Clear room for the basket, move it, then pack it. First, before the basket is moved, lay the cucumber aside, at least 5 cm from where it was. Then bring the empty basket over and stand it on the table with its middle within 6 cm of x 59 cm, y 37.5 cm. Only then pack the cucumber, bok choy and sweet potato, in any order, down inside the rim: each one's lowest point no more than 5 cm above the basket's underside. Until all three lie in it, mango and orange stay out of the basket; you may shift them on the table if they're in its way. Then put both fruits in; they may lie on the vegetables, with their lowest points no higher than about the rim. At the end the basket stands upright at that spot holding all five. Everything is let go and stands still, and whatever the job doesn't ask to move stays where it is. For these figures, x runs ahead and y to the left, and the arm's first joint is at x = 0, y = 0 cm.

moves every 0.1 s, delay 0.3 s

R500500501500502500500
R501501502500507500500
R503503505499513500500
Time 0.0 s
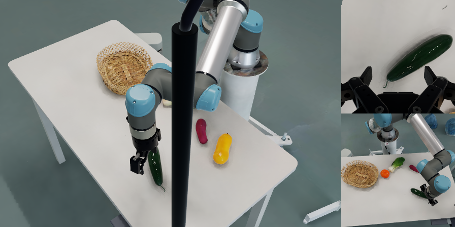C547 R478739412500600504454504411087

R504503507499520501500
R506502510498525501500
R506503511498529501500
R507504513498531501500
R507504513498532501500
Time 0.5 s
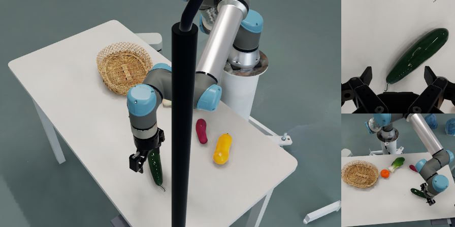C547 R479741414501600504439503421087

R507503513498531501500
R507503512498528501500
R505502511499524500500
R504501508499519500500
R503499505499512500500
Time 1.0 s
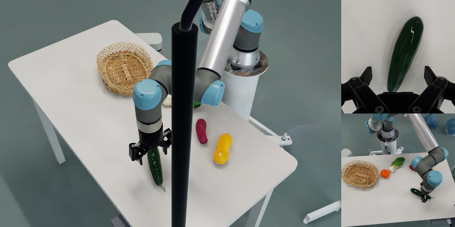C547 R482744420500600501409501459087

R501498502499505501500
R500498500
R500498499
R500498499
R500498499
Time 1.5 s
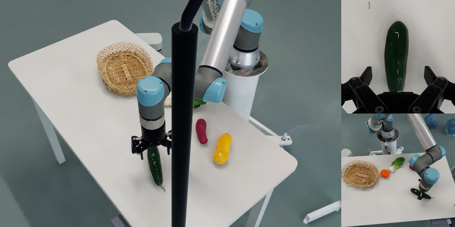C547 R484745423500600500402500480087

R500498499
hold
hold
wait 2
R500510500
R500530500500501500500
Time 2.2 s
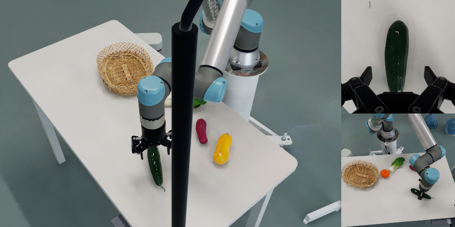C547 R484745423500600500402500480087

R500540501
R501529502
R501511501
R501504501
R500503501
R500503501
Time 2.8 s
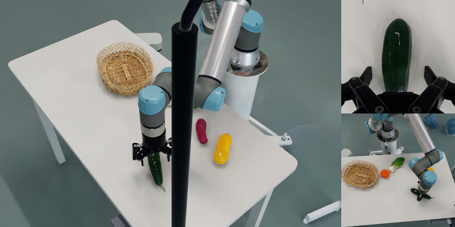C547 R484754423500600500402499481087

R500503501
R500502501
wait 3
R500501500500501500460
R500500500500501500460
R500500500500500500460
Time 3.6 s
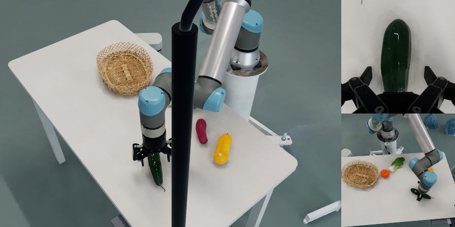C547 R484755423500600500402500481087

R500500500500500500460
R500500500500500500460
R500500500500500500460
R500494500500499500460
R501489499500498500460
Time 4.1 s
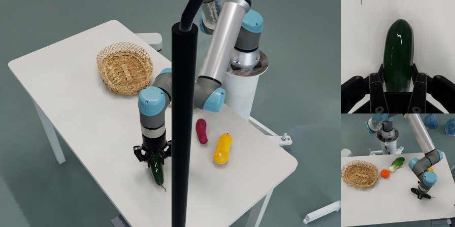C547 R484755423500600500402500481045

R503481493500494500460
R505476486500490500490
R504483488499492500490
R502491495499496500490
hold
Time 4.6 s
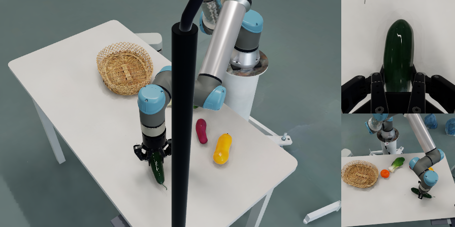C547 R484751422500600501403500477042

R500497500
hold
hold
hold
hold
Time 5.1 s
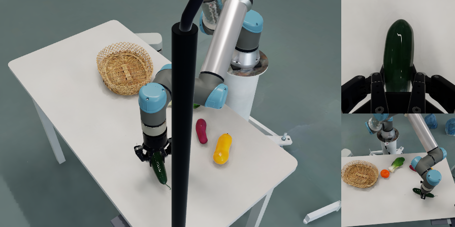C547 R485748419500600500404500472042

hold
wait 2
R506504484500496500490
R518513456500489500490
R523517444500486500490
R516514464500491500490
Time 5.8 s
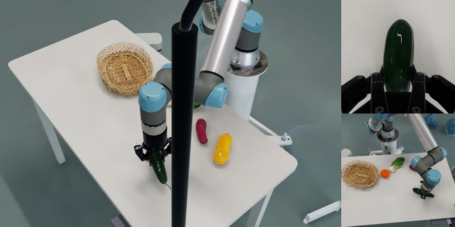C547 R485748419500600500404500471042

R505506489
R501502499
hold
hold
hold
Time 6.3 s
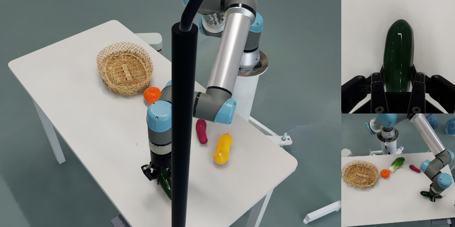C547 R491752405500600499409500459042

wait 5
R500502500
R500503500
R500504500
R500504501
R500504501
R500504501
R500504501
R500504502
R500504502
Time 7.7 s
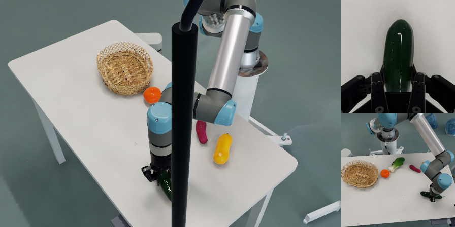C547 R491753404500600499409500460042

R500504501
R500503501
R500503501
R500502501
R500502501
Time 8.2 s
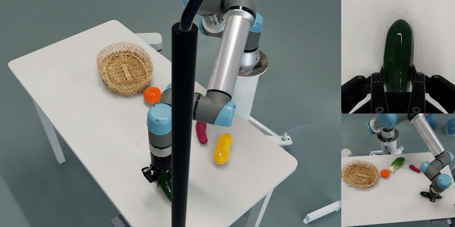C547 R491754404500600499409500460042

R500502501
R500502501
R500502501
R500502501
R500502501
R500502501
R500502501
R500502501501500500514
R500502501501500500512
R500494502501500500512
R500486502501500500509
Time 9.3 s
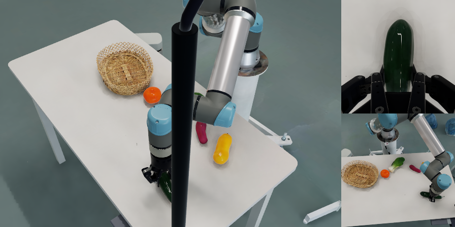C547 R491755404500600499409499460042

R500471501
R500462500
R499459511498501505500
R497461521496502508500
R496464532495503511500
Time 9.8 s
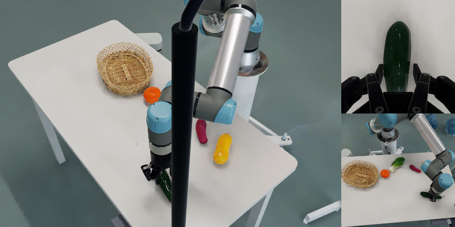C547 R491749405500600501409500460054

R496467534496503510500
R498480523498502507500
R499490509499500503500
hold
hold
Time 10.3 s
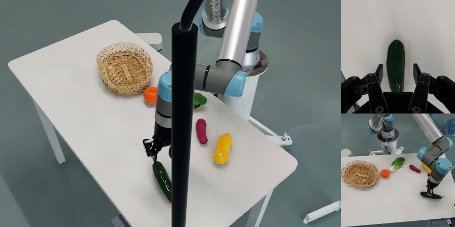C547 R490734415487599496408487463054

hold
R496498507
R485495523
R469492547498501500500
R456488573497501501500
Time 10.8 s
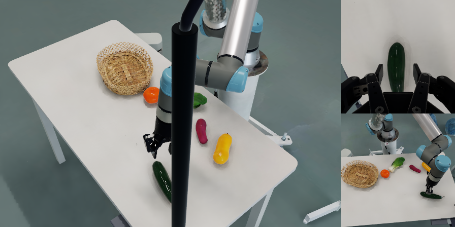C547 R490733416486599496408485463054

R451487597497501502500
R452487617497501503500
R458490632497501503500
R468494642497501504500
R482498647497501505500
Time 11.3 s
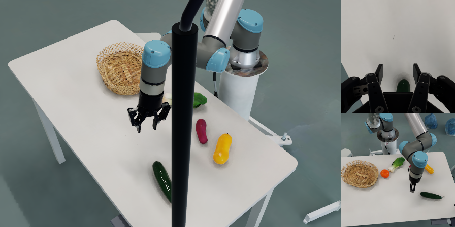C547 R474729446485599493408483464054

R497503644498501505500
R511507637498501505500
R521511624499501505500
R528513606499501506500
R529514585500501505500
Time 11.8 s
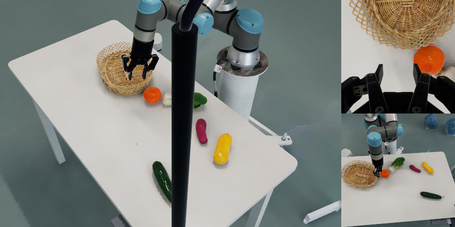C547 R465728510478597489409476467054

R525512562501500504500
R516507538
R507503516
R502500504
hold
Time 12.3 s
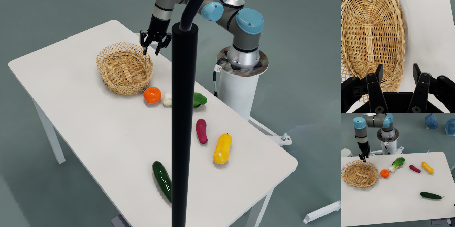C547 R476734552471595489411469468054

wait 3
R497508500
R492524497
R487539496
R490537496
R495520499
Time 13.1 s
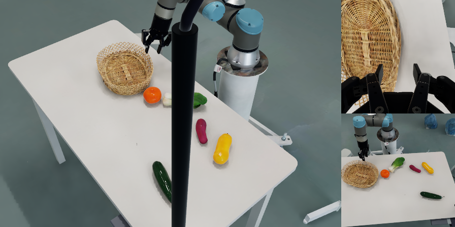C547 R476736554470595489411468467054

R499506500
hold
hold
hold
R500500500500500500460
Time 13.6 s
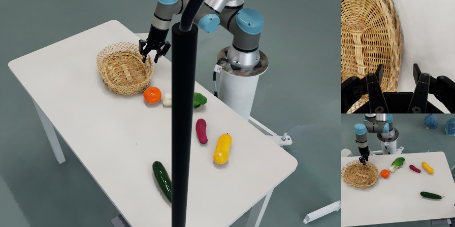C547 R473746553470595489411469467054

R500500500500500500460
R500500500500500500460
R500500500500500500462
R500500500500500500478
R500500500500500500486
R500490498500500500493
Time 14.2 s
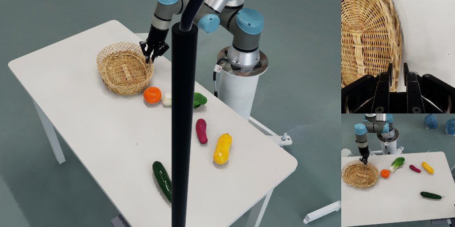C547 R473746553470595489411469467017

R500480495500500500493
R500469481499500500493
R501466468
R502463456
R502462453
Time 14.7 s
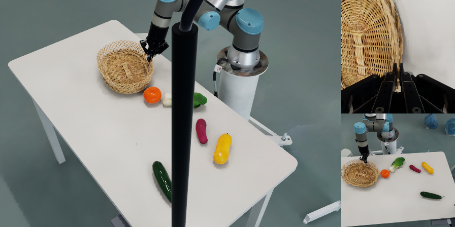C547 R474742552471595489411469467006

R501475469
R500488487
hold
hold
hold
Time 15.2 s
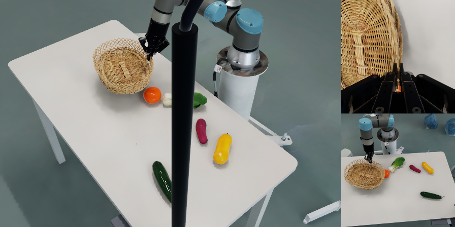C547 R475729535471595489411469467007

R496500485
R490504447
R486513395
R494524355501500500493
R501520398
R513525398
R522528403
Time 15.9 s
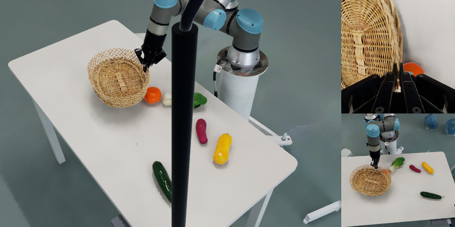C547 R471731512471595489411469468007

R526529398
R515516454
R503504489
hold
hold
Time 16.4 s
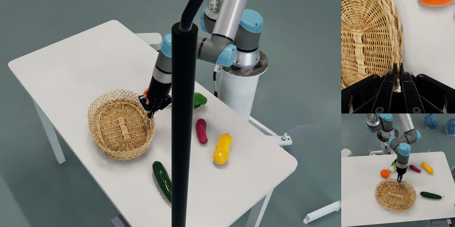C547 R478743466471595490411469467007

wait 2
R500502499
R500503499
R500504499
R500504500
R500504500
R501504501
R501504501
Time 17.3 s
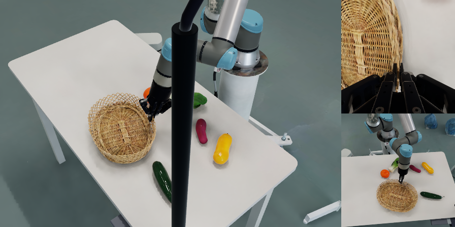C547 R478744464471595490411469467007

R501504501
R500504500
R500504500500500501493
R500505500
R501505500
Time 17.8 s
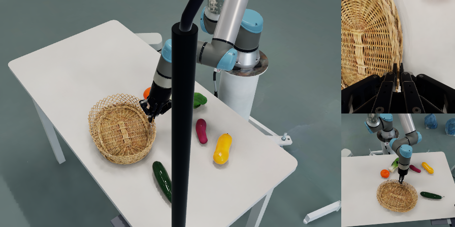C547 R478745464471595490411469467007

R501505500
R501503501
R500502501
R501502501
R501502501
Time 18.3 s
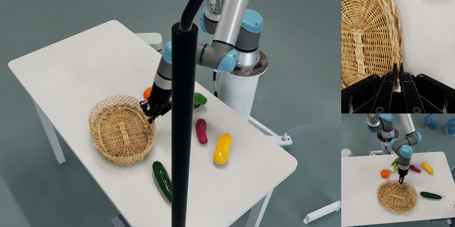C547 R478746464470595489411468467007

R501502501
R501502501
R501502501
R501502501
R501502501
R501502501500500500540
R501502501500500500540
R503493502500500500540
R505483502500500500540
R510469503500500499535
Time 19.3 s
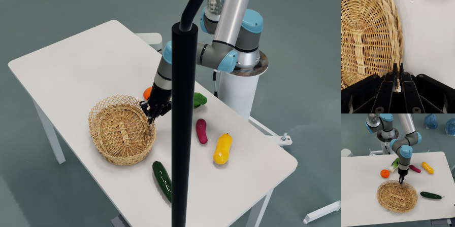C547 R478746464470595489411468467012

R513462503500501499521
R524459499501506494509
R533462497502512489500
R525475496501510490500
R511488498500504496500
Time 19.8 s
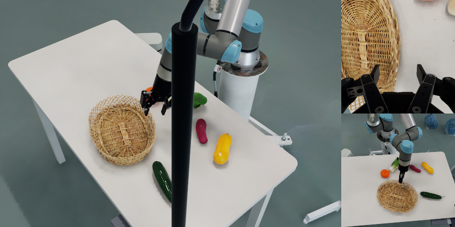C547 R482737466471595491410470468066

hold
hold
hold
R508503497499501498500
R528514491499505495500
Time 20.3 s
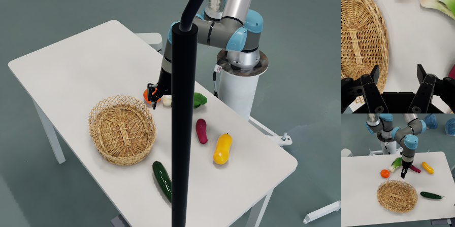C547 R490729465479598495405479476066

R555528485500509490500
R576537484502512487500
R582539488503513486500
R573533494504512488500
R550523498503508492500
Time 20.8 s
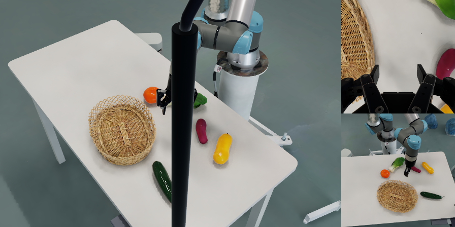C547 R502735461487599495402486483066

R523510499502504497500
R506504500
hold
hold
hold
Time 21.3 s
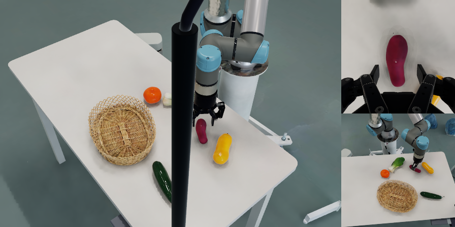C547 R526746459500600500400500497066

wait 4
R500509500
R500526500500499500500
R500534501
R500523501
R500507501
hold
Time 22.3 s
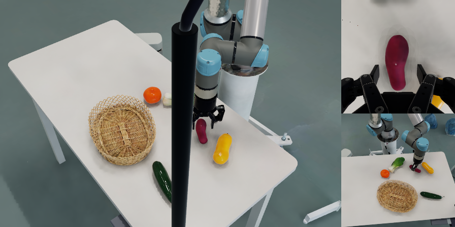C547 R526751458500600500400500496066

hold
hold
R500500501500500500460
R500500501500500500460
R500499500500500500460
R500499499500500500460
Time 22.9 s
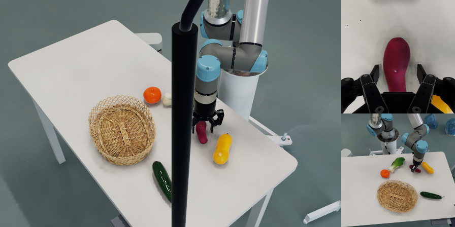C547 R526755459500600500400500496066

R500499499500500500463
R500499499500500500464
R499491499500502500464
R497483499500504500490
R486474495499508500490
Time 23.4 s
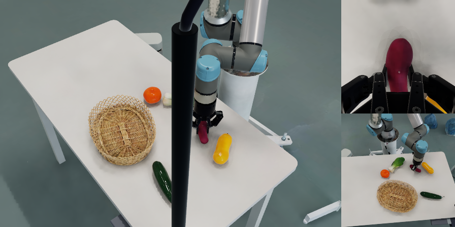C547 R526755459500600500400500496036

R476472492500511500490
R466469489500513500490
R463468488500513499490
R461469488500513500490
R461470488500513500490
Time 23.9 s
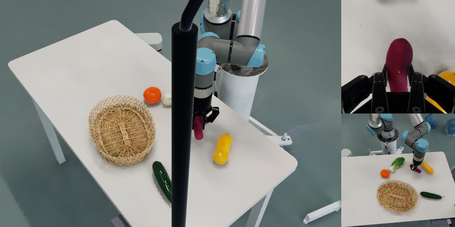C547 R521745457500600500400500507036

R461470488500513500490
R461470488500512499490
R476481492501508499490
R490494497501503500490
R500502501
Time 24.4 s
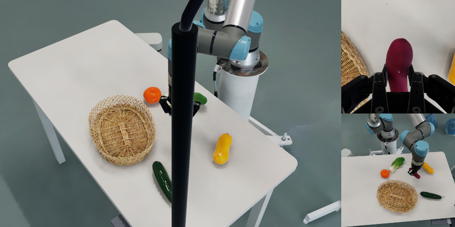C547 R503730451500600500404500527036

R500502500
hold
hold
R491503495500504500490
R467508484500513500490
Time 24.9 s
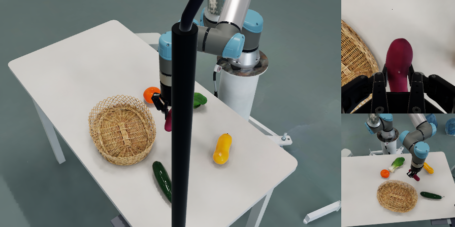C547 R498727450500600500405500531036

R436514473500525500490
R416522471500532500490
R417525478500531500490
R440521488500522500490
R471511495500510500490
R492503499
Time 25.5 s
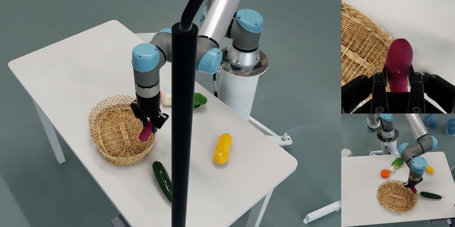C547 R476733441500600500419500558036

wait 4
R500505500
R500509500
R500512500
R500512500
R500512500
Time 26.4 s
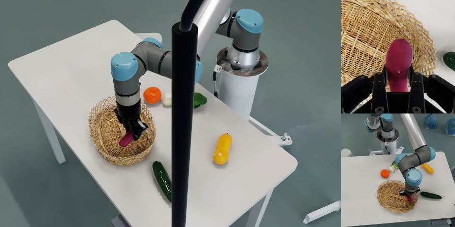C547 R464737439500600500428500569036

R500512500
R501511501
R501510501
R500509501
R500509500
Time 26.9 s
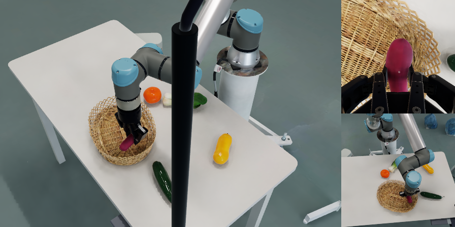C547 R464742439500600500428500569036

R500508500
R500507500
R500507500
R501507500
R501506501
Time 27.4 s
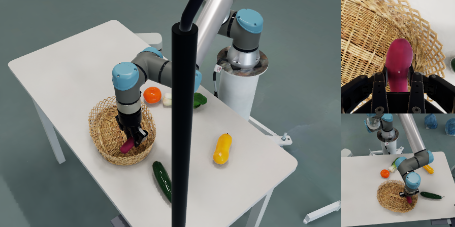C547 R464746439500600500428500569036

R501505501
R500505500
R500505500
R500504500
R500503500
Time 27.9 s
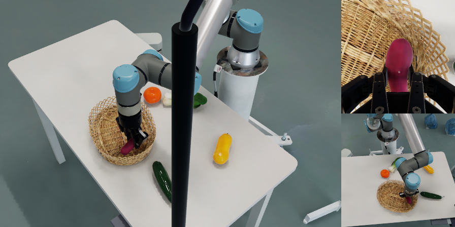C547 R464748439500600500428500569036

R500504500
R501504500
R501504501
R501503501
R500503500
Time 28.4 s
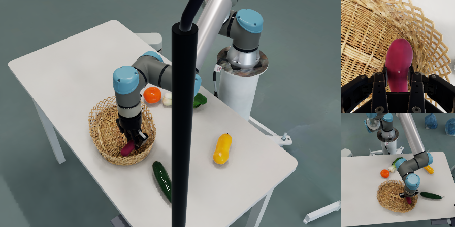C547 R464750439500600500428500569036

R500504500
R500504500
R500503500
R500503500
R500502500
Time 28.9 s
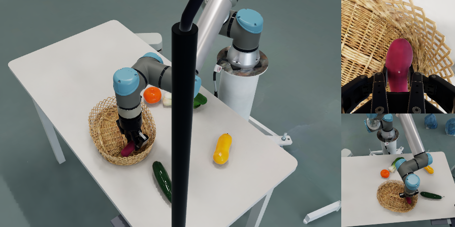C547 R464751439500600500428500569036

hold
hold
hold
R500501500501501500530
R500501500501501500530
R500492501500501500530
